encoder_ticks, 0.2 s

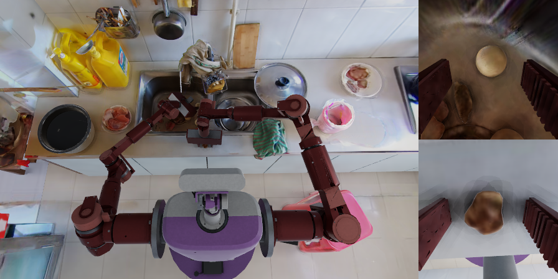R joints 24 106 -26 -68 108 68 83, 391 28 12, -1 -1 -100, -7 -100 1, 58. L joints 19 81 -21 -54 -60 42 12, 693 99 -134, 39 -47 -79, -77 -63 0, 55. Camera 12 2 1221, 32 0 -95, -2 -100 -1
2325,3250,1756,1269,3273,2823,2992,58,2265,2975,1812,1435,1360,2530,2186,55

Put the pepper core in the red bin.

2325,3250,1756,1269,3273,2823,2992,52,2265,2975,1812,1435,1360,2530,2186,56
